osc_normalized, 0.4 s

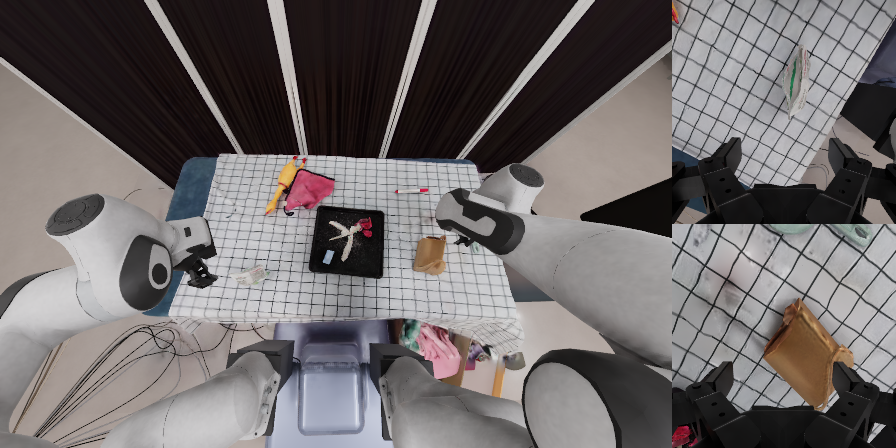R 468 -393 152, 0 2 -100, -86 -52 -1, 85. L 309 331 263, 0 0 -100, -89 -46 0, 75. Camera 194 -15 852, 38 1 -92, 3 -100 0

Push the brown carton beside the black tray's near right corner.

[-0.008, -0.129, -0.081, 0.003, 0.002, -0.025, -1.00, 0.000, 0.000, 0.000, 0.000, 0.000, 0.000, -0.77]
